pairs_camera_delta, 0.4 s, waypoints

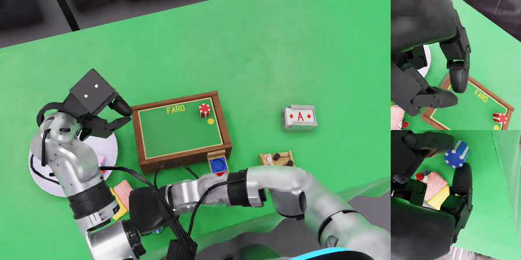R -85 205 730, 0 37 93, -93 34 -14, 21, tips 15 67 130, 14 96 126, -32 41 64. L -127 -22 628, 75 29 59, 10 84 -53, 5, tips 7 -79 119, 7 -91 127, -39 -44 57. Camera 771, 0 -40 -92

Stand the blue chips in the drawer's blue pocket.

R: position x=+24 y=-32 z=-29 rotation rx=+0.0 ry=+0.8 rz=+0.5 grip=-17 thumb thumb_x=+0 thumb_y=+0 thumb_z=+0 index index_x=+0 index_y=+1 index_z=+0 | L: position x=+0 y=+0 z=+0 grip=-2 thumb thumb_x=+0 thumb_y=+1 thumb_z=+0
